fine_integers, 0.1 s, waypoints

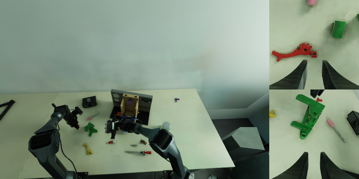R 319 141 105, 25 78 -57, 94 -5 35, 18. L 353 389 73, 2 0 -100, -69 -73 -1, 25. Camera -54 -41 936, 66 -3 -75, -3 -100 1
31857,14071,10476,-16527,-18700,-12007,1802,35329,38921,7339,-29135,11599,-261,2454

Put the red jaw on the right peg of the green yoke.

31148,16439,9547,-12855,-20316,-13482,1821,35065,39235,7072,-29201,11345,-69,2518
